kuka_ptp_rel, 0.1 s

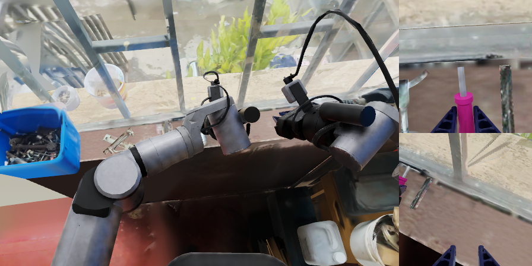R joints -74 -83 58 -109 -85 50 -72, 499 -204 146, 56 36 -75, 53 -85 0, 21. L joints -96 16 -78 -54 66 73 16, 531 -41 21, 46 4 -89, 11 -99 1, 16. Camera 151 0 850, 39 2 -92, 0 -100 -2

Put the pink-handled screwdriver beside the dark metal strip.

R: GRIP(21.7)
L: PTP_REL {A1 0.11, A2 -0.26, A3 -0.06, A4 0.46, A5 -0.07, A6 -0.21, A7 0.14}
L: GRIP(13.0)
